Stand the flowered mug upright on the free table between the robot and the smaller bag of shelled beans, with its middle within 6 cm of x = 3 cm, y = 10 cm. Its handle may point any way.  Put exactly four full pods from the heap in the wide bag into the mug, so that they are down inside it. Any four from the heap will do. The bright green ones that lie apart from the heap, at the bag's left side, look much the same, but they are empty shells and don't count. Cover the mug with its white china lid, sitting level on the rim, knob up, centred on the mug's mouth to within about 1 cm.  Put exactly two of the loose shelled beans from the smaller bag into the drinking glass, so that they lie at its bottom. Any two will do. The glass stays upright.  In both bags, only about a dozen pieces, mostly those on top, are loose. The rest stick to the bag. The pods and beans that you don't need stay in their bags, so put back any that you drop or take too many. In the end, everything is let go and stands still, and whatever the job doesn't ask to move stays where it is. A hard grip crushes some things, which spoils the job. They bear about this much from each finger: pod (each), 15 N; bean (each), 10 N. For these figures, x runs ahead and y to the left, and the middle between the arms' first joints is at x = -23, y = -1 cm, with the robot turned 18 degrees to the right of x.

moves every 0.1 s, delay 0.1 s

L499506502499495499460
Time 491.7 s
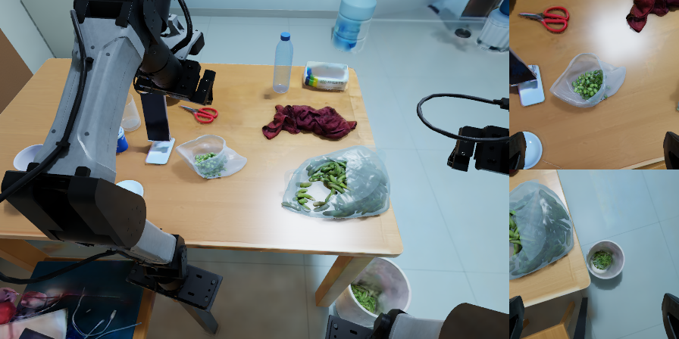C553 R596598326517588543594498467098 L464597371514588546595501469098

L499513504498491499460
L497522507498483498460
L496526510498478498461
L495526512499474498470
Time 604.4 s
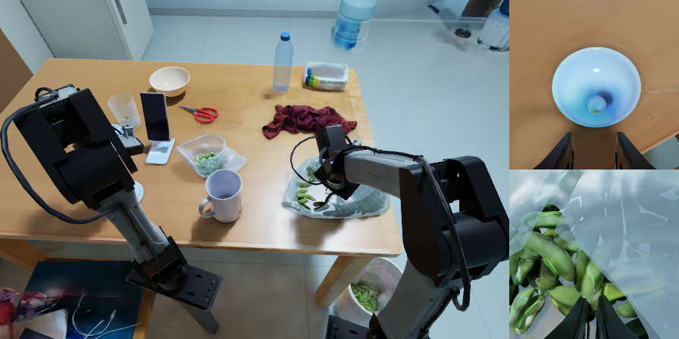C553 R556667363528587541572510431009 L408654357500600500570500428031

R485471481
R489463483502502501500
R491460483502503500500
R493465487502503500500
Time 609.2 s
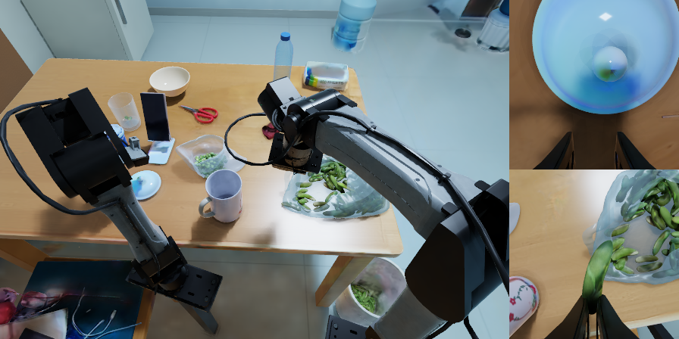C553 R517630351504593536598503482009 L408666357500600501570501428031

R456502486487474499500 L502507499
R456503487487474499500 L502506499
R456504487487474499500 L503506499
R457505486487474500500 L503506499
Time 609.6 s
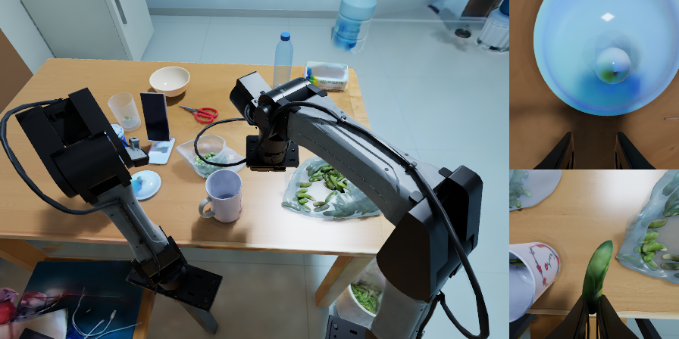C553 R503629349497596528600501506009 L408666358499600501570501428031

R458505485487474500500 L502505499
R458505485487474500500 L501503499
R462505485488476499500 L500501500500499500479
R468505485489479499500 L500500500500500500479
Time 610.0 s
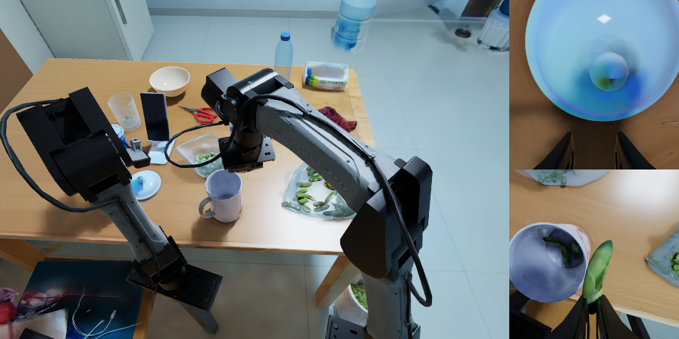C553 R489629347492598520595502530009 L408668357500600500570500429022

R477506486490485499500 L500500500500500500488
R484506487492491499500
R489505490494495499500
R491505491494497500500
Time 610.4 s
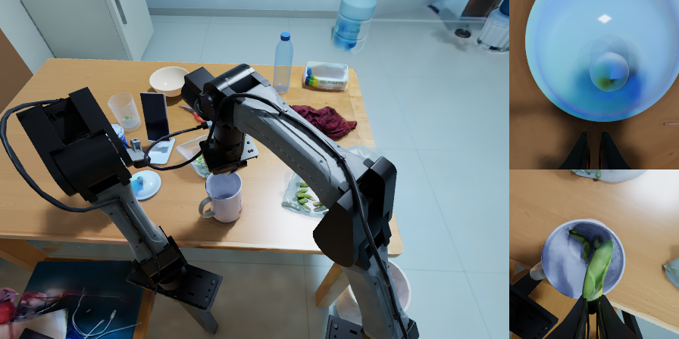C553 R483629345491599514592503540009 L408668357500600500570500429010

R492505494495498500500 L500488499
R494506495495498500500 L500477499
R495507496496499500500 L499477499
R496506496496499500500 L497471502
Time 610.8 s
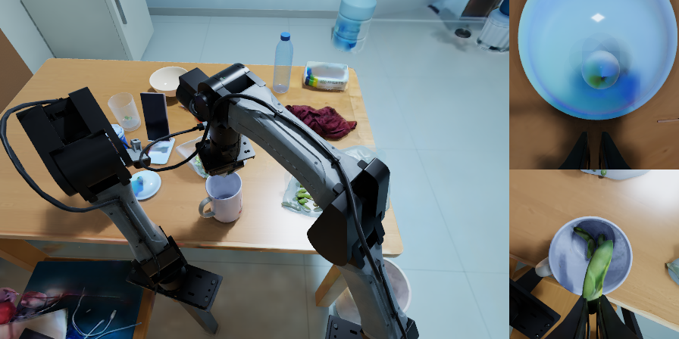C553 R482629344491599514591503540009 L409666357502600498570497429010

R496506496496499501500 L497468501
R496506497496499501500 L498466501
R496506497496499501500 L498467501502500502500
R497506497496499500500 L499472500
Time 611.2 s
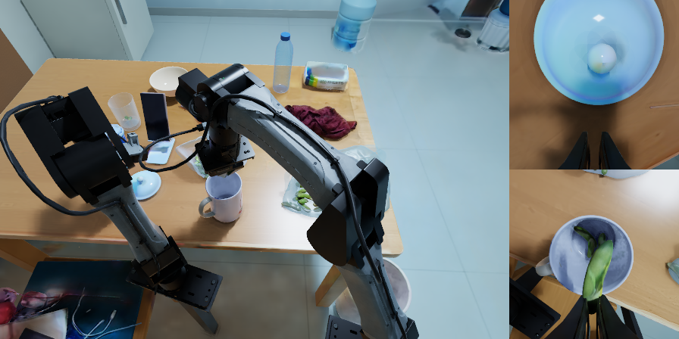C553 R481630344491599513591503541009 L408660357501600498570498429010

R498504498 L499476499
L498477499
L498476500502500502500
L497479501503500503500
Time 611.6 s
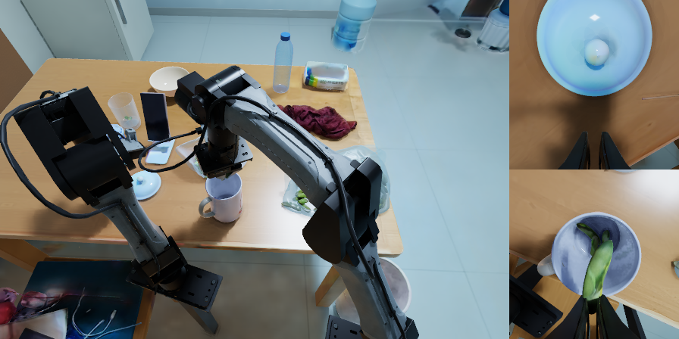C553 R481631343491599510591504541009 L409657357502600497570496429010

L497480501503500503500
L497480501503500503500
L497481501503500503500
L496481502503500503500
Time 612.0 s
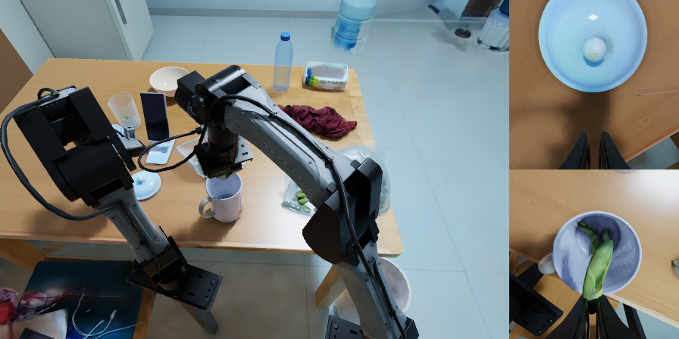C553 R481631343491599510591504541009 L409656356502600497570496429010

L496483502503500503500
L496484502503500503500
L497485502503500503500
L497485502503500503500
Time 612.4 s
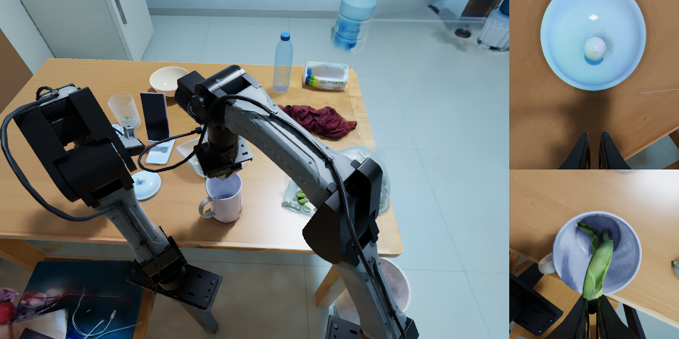C553 R481631343491599510591504541009 L409654356502600497570496429010

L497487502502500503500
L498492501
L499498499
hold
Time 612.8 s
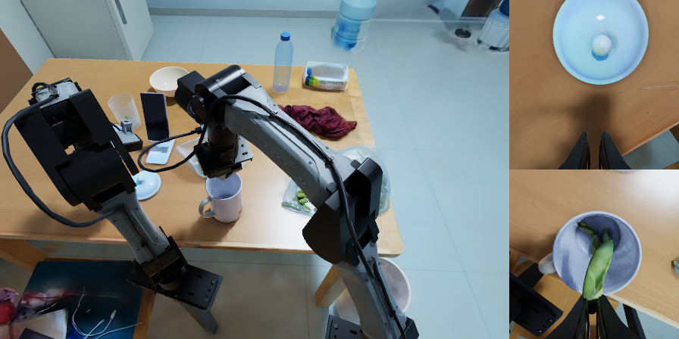C553 R481631343491599510591504541009 L408651357500600500570500429010

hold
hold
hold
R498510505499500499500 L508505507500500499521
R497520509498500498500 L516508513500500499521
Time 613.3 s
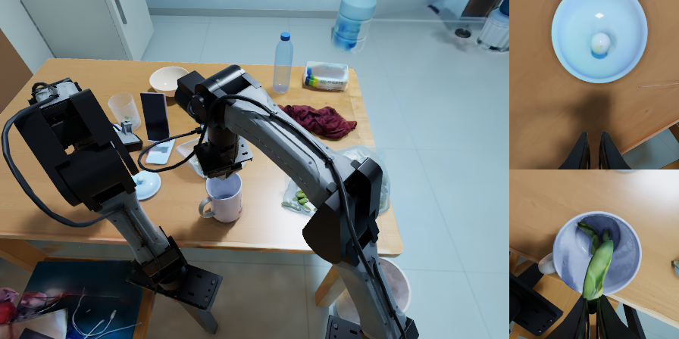C553 R481631343491599510591504541009 L408651357500600499570500429019

R497533510496499496500 L522511519500500499512
R497543509495499494500 L525514521
R499546508494500494500 L520516516
R501547504494500494500 L515517511499497499500
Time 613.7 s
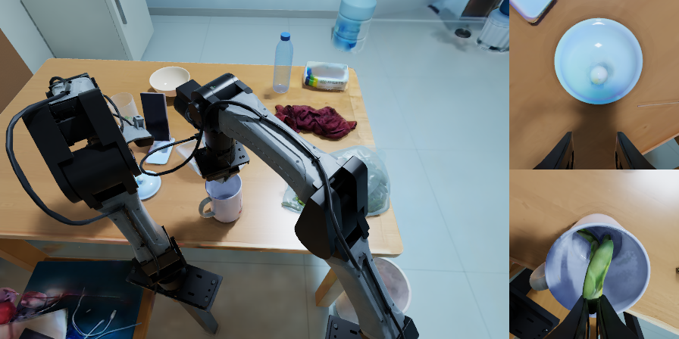C553 R479640345495600506591502542009 L415651363498600501568502427031

R502546502494500493500 L510517506498497498500
R502544501494500494500 L507516505498498498500
R501531502496500496507 L506515503498498498500
R502520500497500497507 L505514502498499498500
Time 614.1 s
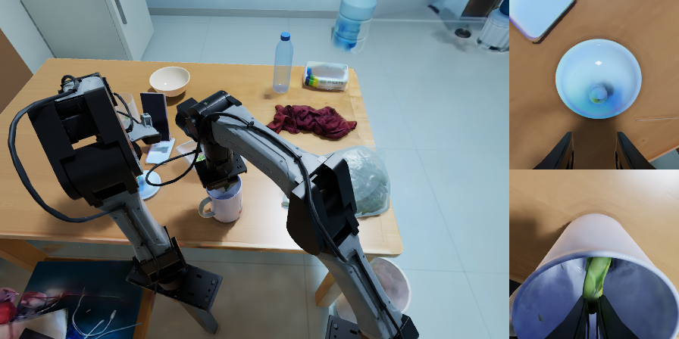C553 R479652346500600500591500542011 L418652365498600502570502428031

R503511500 L504513500498499498500
R503508500 L504513499498500498500
R503495499501501500500 L503513499497500498500
R502481498502501502500 L503512499497500498500
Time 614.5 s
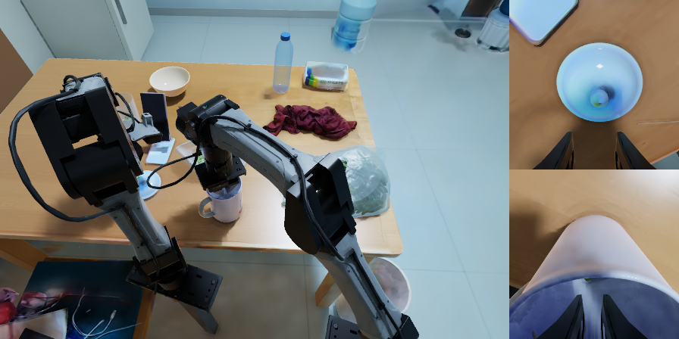C553 R479652346500600500591500542015 L418653366498600501570502429031

R503467498505501505500 L503510500
R503452498507501507500 L502506499
R503442498509501509500 L501502500
R515446499507501507500
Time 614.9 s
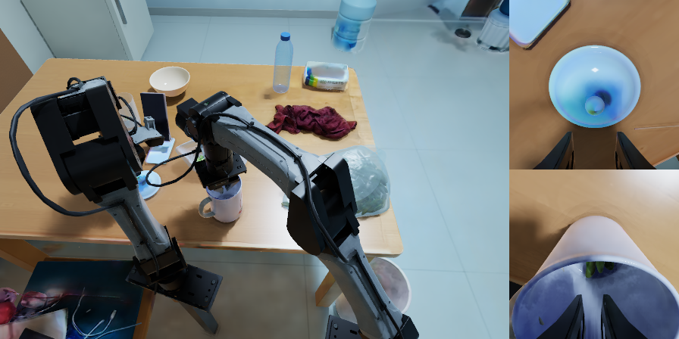C553 R479645346496600504591501543015 L418656365499600499570500429031

R527455500504502505500
R539469501501502501500
R546481500499502499500
R546487498498502498500
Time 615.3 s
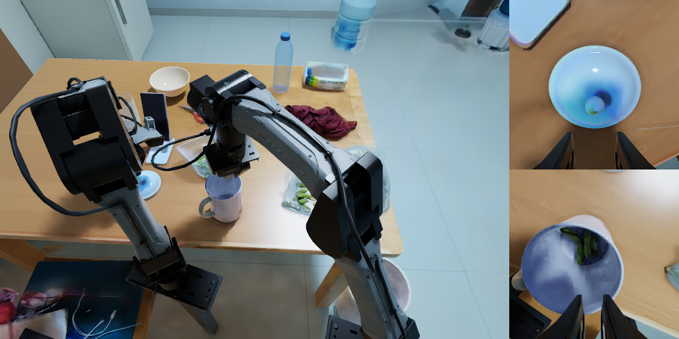C553 R489636347494600507592503540015 L418656365499600499570500429031

R544488497498501499500
R542486498499500499500
R542486498500500500500
R542487498500500500500
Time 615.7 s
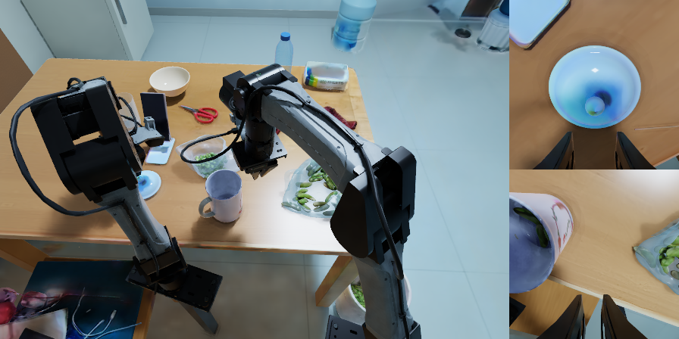C553 R503635347498600503593501537015 L418656365499600499570500429031

R542488497500500500500
R541488498500500500500
R541489498500500499500
R527490497
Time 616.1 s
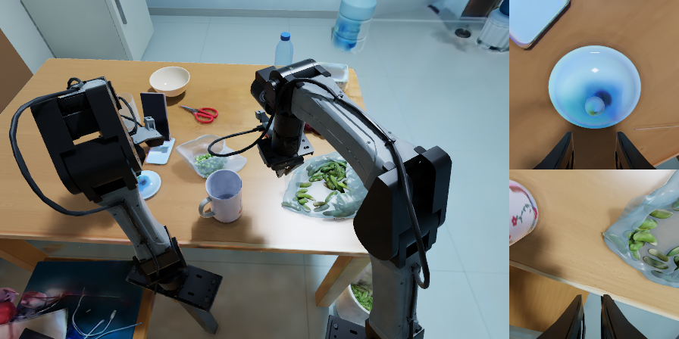C553 R517634348499600501594500534015 L418656365499600499570500429031

R525491496500499500500
R524491495500499500500
R526492494499499499500
R521490495
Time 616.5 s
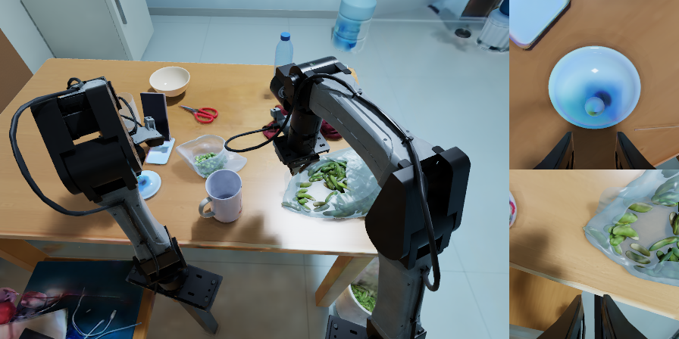C553 R524634349500600500594500534015 L419656365500600499570500429031

R518491494
R515491492
R515491492
R515491493500500499500
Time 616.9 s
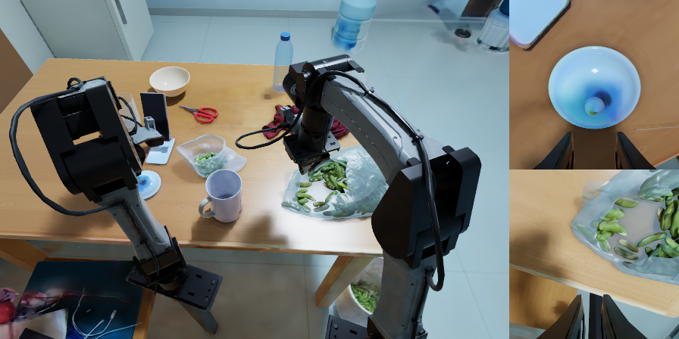C553 R528633349500600499594500534015 L419656365500600499570500429031

R514491493
R514492493
R513492493
R513492492
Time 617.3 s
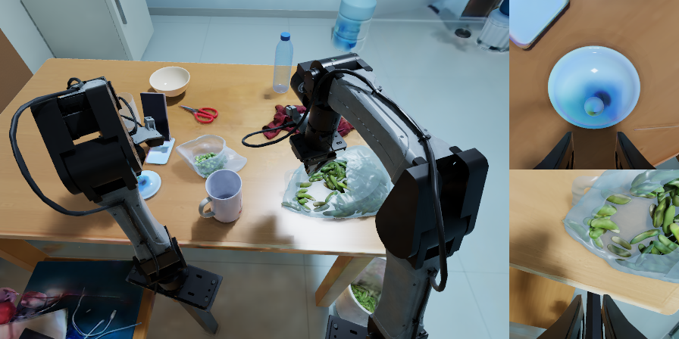C553 R531633349500600499594500534015 L419656365500600499570499429031

R509492492
R506492492
R504492492
R504492492
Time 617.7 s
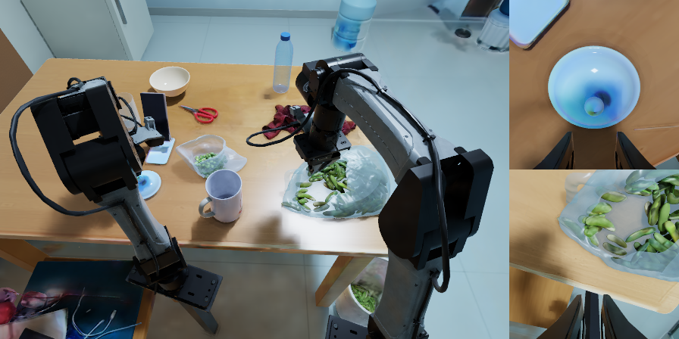C553 R533633349500600499594500534015 L419656365500600499570500429031

R504492492
R503493494
R503496496
R502500498
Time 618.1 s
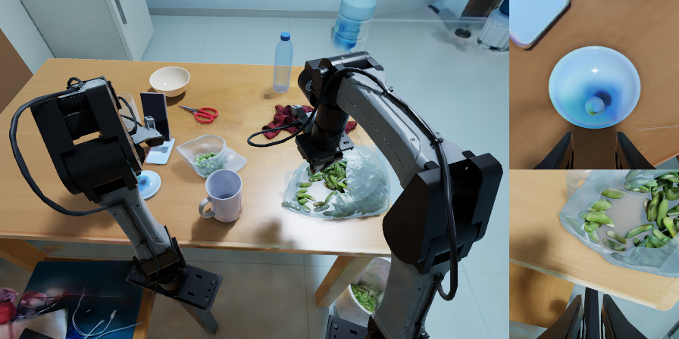C553 R533630347500600500594500534015 L419656365500600499570500429031

R501502499
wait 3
L501504500
L501508500
L501516500
L501523500
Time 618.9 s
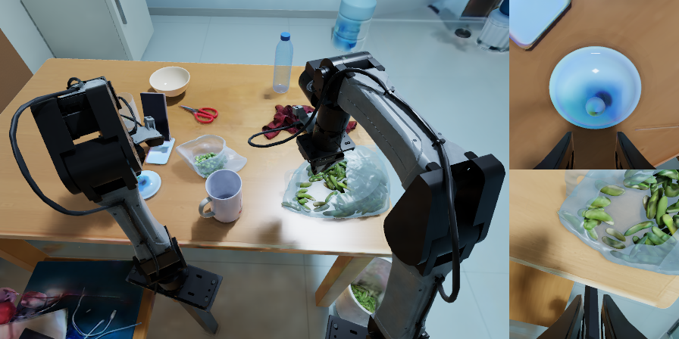C553 R534631347500600499594500534015 L418656366499600500570500429031

L502526499
L502523499
L502518501
L502515501
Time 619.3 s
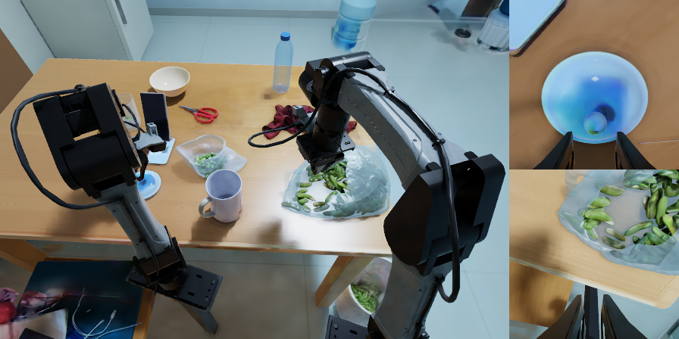C553 R534631347500600499594500534015 L418662366500600499570499429031

L502515500
L502516498
L502514498
L503512498
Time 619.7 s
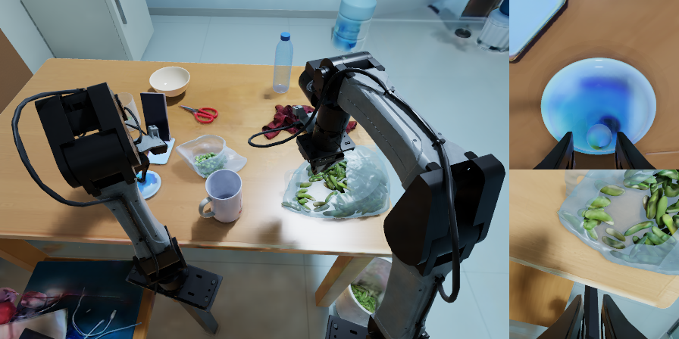C553 R534631347500600499594500534015 L418665366500600499570500429031

L502509498
L503508497
L503507496
L504507495
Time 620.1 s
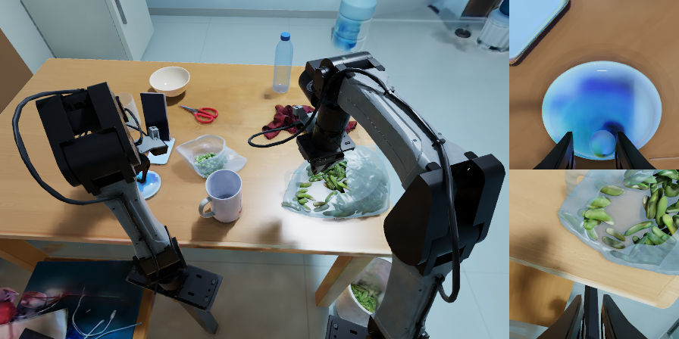C553 R534631347500600499594500534015 L418666367499600500570501429031

L504507495
L503507495
L503505497
L501502499
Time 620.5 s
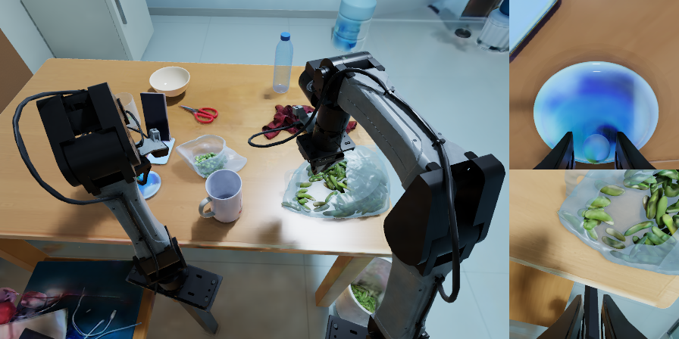C553 R534631347500600499594500534015 L419667366500600499570500429031

L501501500500500500478
L500501500500500500478
L500500499500500500488
L500500500500500500493
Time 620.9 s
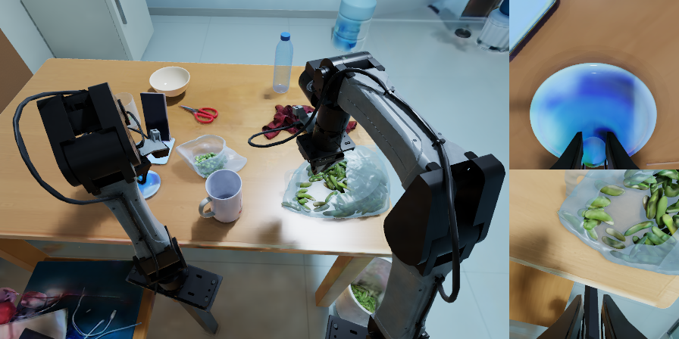C553 R534631347500600499594500534015 L419668366500600499570500429017

L500500499500500500493
L500500499500500500493
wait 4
L500489499
L500478500
L500464499
L499450501
L498450505503500501490
